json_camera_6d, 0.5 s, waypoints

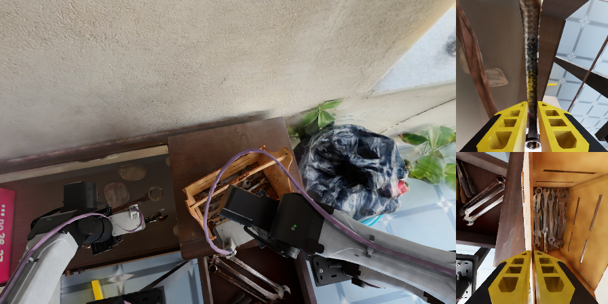R 55 153 590, -17 20 96, -48 -87 10, 4. L -316 223 699, 0 32 95, 36 88 -30, 13. Camera 758, 0 -31 -95
{"right": {"position": [0.055, 0.153, 0.590], "rotation": [-0.863, 0.442, -0.246, -0.476, -0.874, 0.099], "gripper": 0.004}, "left": {"position": [-0.316, 0.223, 0.699], "rotation": [0.934, -0.339, 0.112, 0.357, 0.884, -0.301], "gripper": 0.013}}

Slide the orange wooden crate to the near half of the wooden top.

{"right": {"position": [0.064, 0.163, 0.586], "rotation": [-0.869, 0.423, -0.256, -0.465, -0.876, 0.129], "gripper": 0.000}, "left": {"position": [-0.318, 0.226, 0.701], "rotation": [0.936, -0.335, 0.109, 0.352, 0.889, -0.294], "gripper": 0.000}}
